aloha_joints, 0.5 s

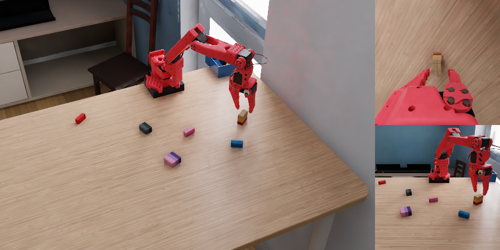R joints -31 38 -34 86 7, 137 -224 52, 0 0 -100, 59 -81 1, 30. Camera -429 -1102 857, 32 70 -64, 91 -41 0
[-0.548, 0.655, -0.593, 1.508, 0.130, 0.26]

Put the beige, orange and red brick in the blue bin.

[-0.553, 0.724, -0.554, 1.405, 0.125, 0.00]
